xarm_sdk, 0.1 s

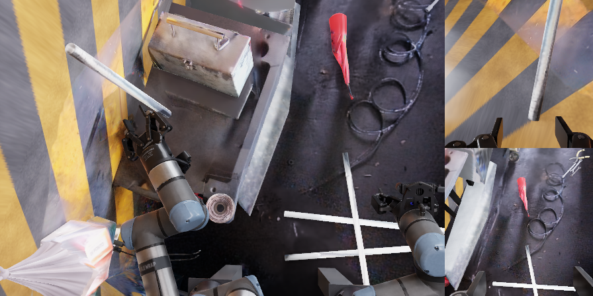R 381 -305 1299, 48 1 -88, 1 -100 -1, 88. L 551 369 1461, 83 52 -19, -56 78 -30, 57. Camera 298 4 2526, 16 13 -98, 3 -99 -13
right.set_servo_cartesian([380.7, -304.5, 1298.5, -179.5, -28.9, 0.3])
right.set_gripper_position(850)
left.set_servo_cartesian([551.3, 369.2, 1461.1, -122.1, 69.3, -88.2])
left.set_gripper_position(557)

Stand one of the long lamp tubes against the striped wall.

left.set_servo_cartesian([513.2, 341.7, 1531.4, -117.9, 71.1, -85.4])
left.set_gripper_position(559)
